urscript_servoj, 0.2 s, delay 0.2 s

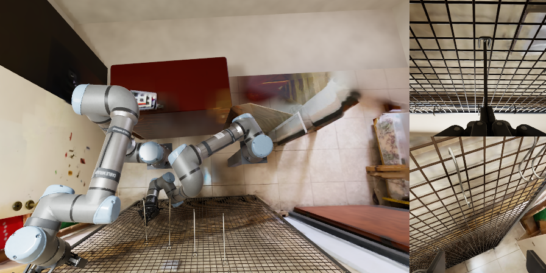R joints -96 -69 -92 -83 82 15, 405 -518 1595, 41 -19 -89, -40 -92 1, 88. L joints -152 -163 -80 -51 -128 52, 378 -361 1192, 69 -1 72, 3 100 -2, 4. Camera 151 -21 2401, -20 1 -98, 6 100 0
servoj([-1.6811, -1.2071, -1.6052, -1.4535, 1.4254, 0.2584]) # right
rq_move(0) # right
servoj([-2.6612, -2.8477, -1.3998, -0.8870, -2.2276, 0.9065]) # left
rq_move(243) # left

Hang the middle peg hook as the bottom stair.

servoj([-2.6299, -2.9658, -1.2989, -0.7947, -2.1095, 0.9217]) # left
rq_move(254) # left
